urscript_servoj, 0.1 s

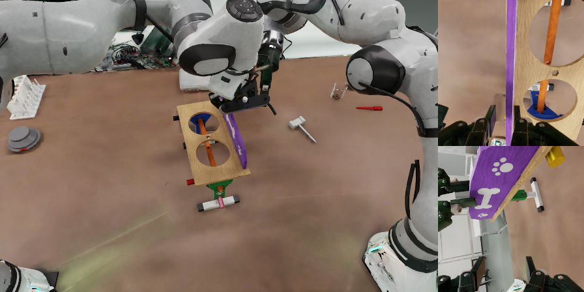R joints 15 51 3 -60 36 55 -50, 449 -207 243, -88 24 -40, 39 -12 -91, 56. L joints -32 36 -43 -80 41 108 89, 392 -92 273, 27 3 -96, -19 98 -3, 27. Camera -202 3 857, 62 -6 -79, -10 -99 0
servoj([0.2580, 0.8853, 0.0504, -1.0455, 0.6247, 0.9593, -0.8673]) # right
rq_move(93) # right
servoj([-0.5513, 0.6261, -0.7558, -1.3900, 0.7220, 1.8933, 1.5486]) # left
rq_move(177) # left

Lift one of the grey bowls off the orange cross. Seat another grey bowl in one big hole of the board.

servoj([0.2156, 0.6867, -0.0113, -1.3564, 0.6099, 1.0568, -0.8925]) # right
rq_move(180) # right
servoj([-0.4895, 0.5224, -0.7814, -1.4570, 0.6418, 1.8692, 1.5591]) # left
